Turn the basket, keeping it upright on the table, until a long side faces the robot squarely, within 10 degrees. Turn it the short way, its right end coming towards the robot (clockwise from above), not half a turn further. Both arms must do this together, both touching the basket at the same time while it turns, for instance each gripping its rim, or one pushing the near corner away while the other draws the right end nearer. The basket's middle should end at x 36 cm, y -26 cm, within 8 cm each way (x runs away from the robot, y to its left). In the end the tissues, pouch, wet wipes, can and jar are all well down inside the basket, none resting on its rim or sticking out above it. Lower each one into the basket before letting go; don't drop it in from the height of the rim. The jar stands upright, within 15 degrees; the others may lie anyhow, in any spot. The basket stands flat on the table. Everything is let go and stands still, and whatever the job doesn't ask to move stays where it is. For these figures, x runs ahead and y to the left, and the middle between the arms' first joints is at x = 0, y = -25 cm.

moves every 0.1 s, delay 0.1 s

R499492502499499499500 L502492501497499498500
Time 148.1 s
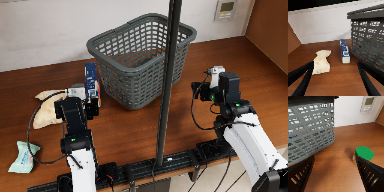C543 R562657448476534591597512521098 L437651407477517596597507522097

R498484504497497498500 L504485502494499496500
R495464513495493496500 L508463508490496492500
R491442521496489495500 L509440513489493489500
R487429533495484493500 L511429520488489487500
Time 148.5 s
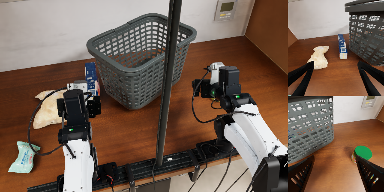C543 R563655451477542588597511520098 L440649409480533592598505519097

R485426540494481493500 L511427524488484487500
R485428548494478493500 L514431528489481488500
R484430552495477493500 L516433531491479488500
R483437555497476494500 L520443534494478489500
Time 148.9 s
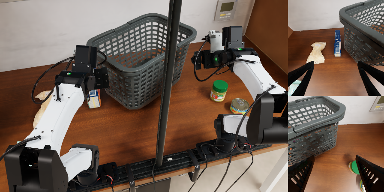C543 R560635465469557576594508533098 L448631416479559578597501525097

R483445556498477494500 L525450536495479490500
R482455559500478495500 L529462535496480491500
R481464564500478495500 L531468536497480492500
R479475564500479495500 L527476531499483493500
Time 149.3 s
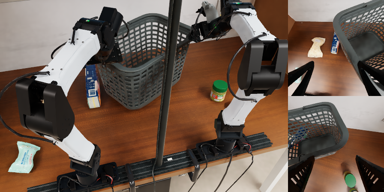C543 R554621488458568560585507552098 L460619427471575559591503541097

R478482564501479495500 L523481527502485493500
R477486556502481496500 L512484516505489495500
R476488549504482497500 L506486510506493497500
R478491536504485498500 L501488505506495499500
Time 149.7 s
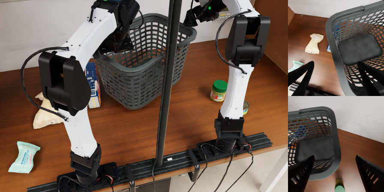C543 R549620508453573550576506564098 L466617433469578554587500550097

R481492527505488499500 L500489504505497499500
R485493514504491500500 L500490504504497500500
R487493506504493501500 L500490504504498500500
R489494501503495501500 L500493504503498500500
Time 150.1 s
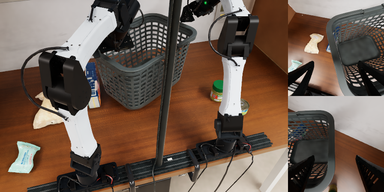C543 R546619515451573548572503569098 L466615433469577555586498551097

R489494500502495502500 L500497502
R490495500502496502500 L500498502
R490495500502496502500
R492497500501497501500
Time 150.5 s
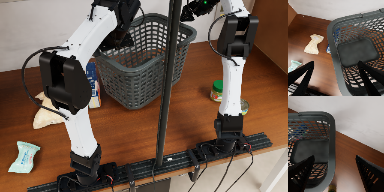C543 R545619514450572547570502571098 L466614434468576556585497552097

R495498501
R498499501
hold
hold
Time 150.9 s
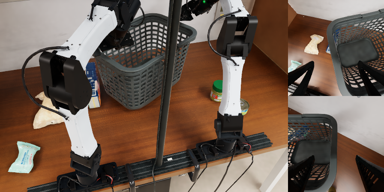C543 R543617515448571548569502573098 L466614434468576557585497552097

hold
hold
hold
R493510506500501500490 L496504502500492500492
R487519512500501500490 L493507505500484500492
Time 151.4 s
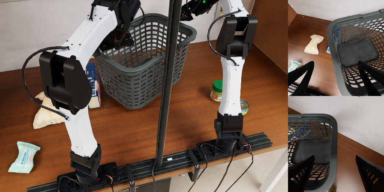C543 R543617515448571548569501573095 L466614434467576556585497553095

R480533517498502500483 L487515511501478500487
R479542519495503500487 L483521516503476500491
R485542517494504499489 L479525518503483500488
R491538513494505498494 L474528519503489500492
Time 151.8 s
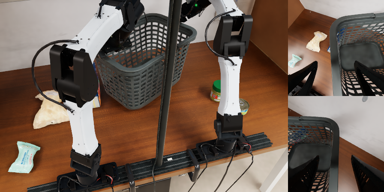C543 R535623521446568549566500575075 L465620438458577549574499567080

R499525507495505498500 L476528513501494500493
R503515503497505499500 L480526506497498502500
R505511502497505499500 L489515501497500502500
R505511501497504499500 L493509498
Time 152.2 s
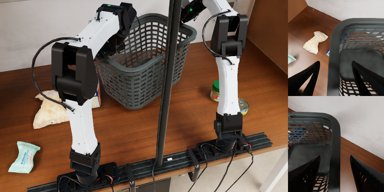C543 R532629523446569548567501574071 L459627443454575547568496573071

R505508500497504498500 L496507498
R505508500497504498500 L495507498
R504508500498503499500 L496507498
R503507499 L495507498
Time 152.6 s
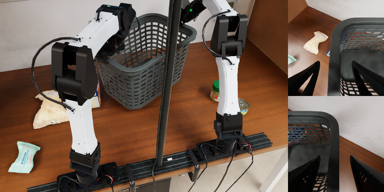C543 R533631523448571548569502572071 L459628443454575547569497573071

R502503499 L496504498
R501496500 L498501498
R500495500
R500495500 L500498499
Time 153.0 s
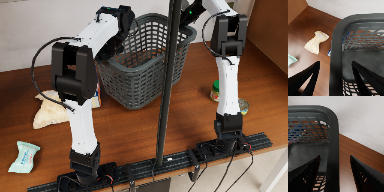C543 R533633523449572547570503571071 L458629443453576545569499572071

R500495499 L500497499
R500495499 L500497499
R500496499 L500497499
R500495499 L500498499
R500495499
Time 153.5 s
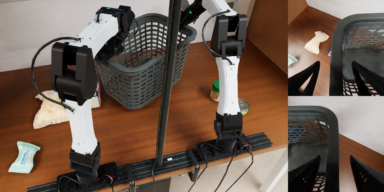C543 R533633524449572547570503571071 L458629443453576546569499572071

R500495499
R500495499
R500495499
R500495499
R500496499
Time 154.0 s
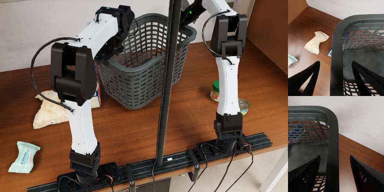C543 R533633524449572548570502571071 L458629443453576546569498572071

R500497500
hold
hold
hold
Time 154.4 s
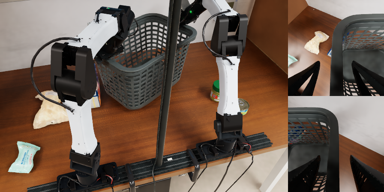C543 R533632523449571548570502571071 L458629443454576546569498572071

R500500500500500500460 L500500500500500499460
R500499500500500500460 L500499500500500499460
R500500500500500500460 L500499500500500500460
R501499501500500500469 L500499500500500500469
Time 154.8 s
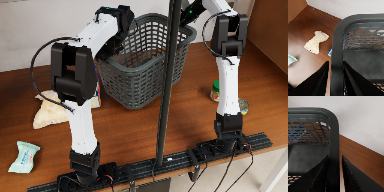C543 R533632523448571547570503572028 L458629443454576546569497572028

R503499503501501499477 L498498499500500501476
R503499503501501498477 L498498499500500501477
R506499498501502498477 L498499498500501501477
R508499493501503499490 L497499497500503501490
R512500484501506499490 L496499496500506501490
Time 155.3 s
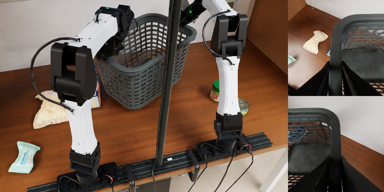C543 R533632522448571547570504572024 L458629443455576547569496572024

R515500477501507498490 L495499496499508502490
R519501471500509498490 L495500497499510502490
R521500468500511498490 L496500498499511502490
R523500464500512497490 L495499498499513503490
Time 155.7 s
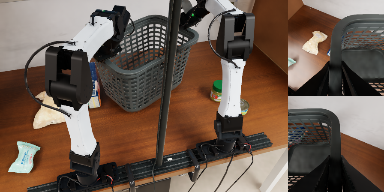C543 R536632515451571551575505567024 L457629441459576550574495567024

R523500461500512497490 L495499498499513503490
R523500459501513498490 L496499499499514503490
R523499457501513498490 L496499499499515503490
R522499456501513497490 L497500500500515503490
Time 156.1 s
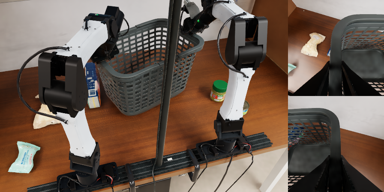C543 R544632503458571556583505556024 L455629440466577555582495557024

R522499456501513497490 L497500500500515503490
R521500458502512498490 L498499501500514503490
R519500459502512498490 L498499501500514503490
R517500461502511498490 L499499502500513503490
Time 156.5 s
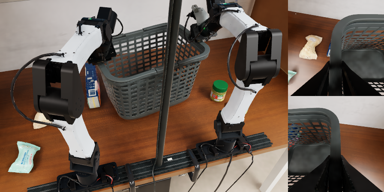C543 R551631488467572561590505543024 L454629438475577559589495545024

R516499463502510497490 L499499502500512503490
R514500468502509497490 L499499502500511503490
R512500471502508497490 L499500502501510503490
R509501477501507497490 L498499503501508504490
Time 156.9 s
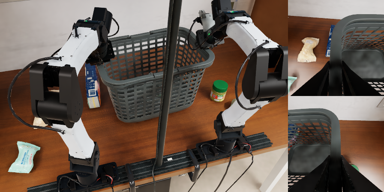C543 R557631475475572565595505532024 L455629438483577561594494533024

R508501481501506497490 L498499502501507504490
R505502489501504497490 L497499503501505504490
R503503495501502497490 L496499503501503504490
R502503499501501497540 L496499504501502504540
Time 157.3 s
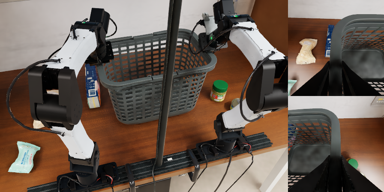C543 R559630469479572566596504526024 L455629438487577562596493528024

R502503500501501497540 L496498504501502504540
R502504500500500498532 L496499504501501504532
R499508500 L499500503
R498509500 L501501502
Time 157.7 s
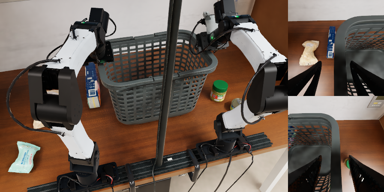C543 R560628469481570569597502525065 L453629439485576563596497527064

R498509500 L502502501
R499509500 L502502501
R499508500 L502502501
R499504501 L502502500
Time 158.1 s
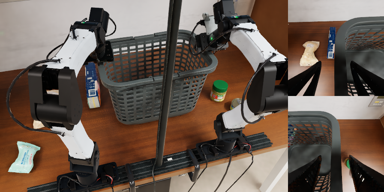C543 R560630469481571568597501526065 L453628439484576563596498526065

R499502500 L502502500
L502502500
L502501501
L502501501
L502501500
L502501500
hold
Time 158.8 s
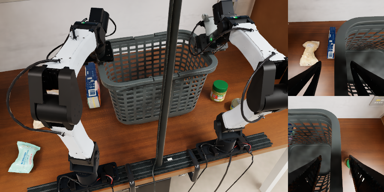C543 R560631469481572567597501526065 L453628439484576563596498527065

R501490496 L502490497
R502480493 L502478492
R510467489500503500500 L494466484498501499500
R517452491501505501500 L488456480499503498500
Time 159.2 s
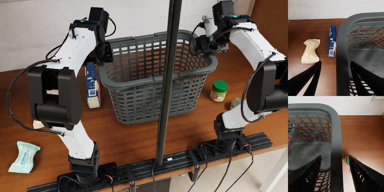C543 R560631467482575564597502526065 L453627436484578560596499527065

R536461492497511502500 L473469469496505497500
R551476494492515502500 L459483460493506497500
R555503493486516502500 L453502453491509498500
R551519492484515503500 L454513453490512498500
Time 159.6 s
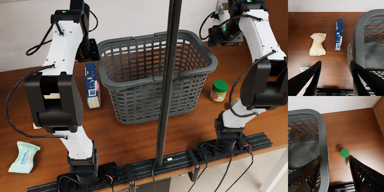C543 R577625462492582557600504508065 L438621423485585550595498532065

R545535488482514503508 L456529450487514498500
R540543486481513503508 L459540449485516498500
R536556481479512503515 L461543450485517498511
R535564477476513503512 L461542449487517498511
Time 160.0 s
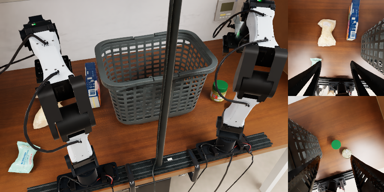C543 R591637458498591541599506491076 L422632407489592537595499531068

R535566475476513502517 L461541449488517498513
R537565475477514501512 L461543449488517497509
R534561475479513500507 L461546449488518496512
R531557476480511500500 L459547449489518497509
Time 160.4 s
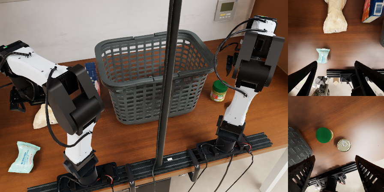C543 R602662449497599516597506475096 L407646389496597523596498527085

R522547482486508500500 L463544453490517498505
R515539486491505499500 L467541455491516498500
R509522490495503499500 L478538467493514498500
R506510492496502499500 L488536477494512499500
